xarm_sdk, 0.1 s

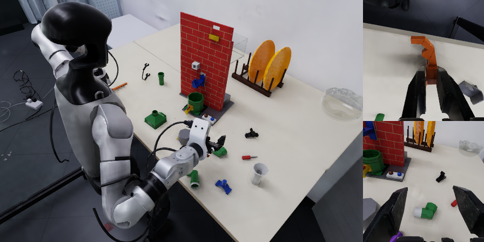R 270 -222 121, 94 23 -25, 27 -95 15, 61. L 145 325 18, 15 2 -99, -20 98 -1, 12. Camera -118 -534 683, 44 54 -72, 77 -64 0
right.set_servo_cartesian([270.1, -221.8, 121.2, 149.1, -73.0, 45.6])
right.set_gripper_position(606)
left.set_servo_cartesian([145.3, 325.3, 18.2, -179.6, 8.5, -168.6])
left.set_gripper_position(115)

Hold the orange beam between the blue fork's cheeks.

right.set_servo_cartesian([270.2, -221.8, 121.3, 149.5, -73.0, 45.1])
right.set_gripper_position(605)
left.set_servo_cartesian([145.5, 324.3, 25.0, -179.4, 8.1, -168.7])
left.set_gripper_position(0)
